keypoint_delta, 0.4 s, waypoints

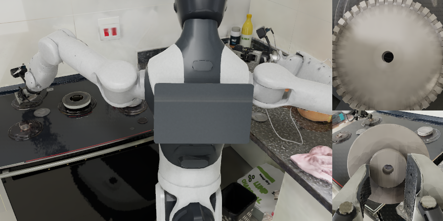R 277 541 1265, -93 -7 37, 35 19 92, 28. L -674 824 1381, -54 68 50, 70 3 71, 93. Camera 856, 0 55 84, 100 0 0

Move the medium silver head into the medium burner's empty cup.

R500500500510505526490494474 L480509533478501472531503534
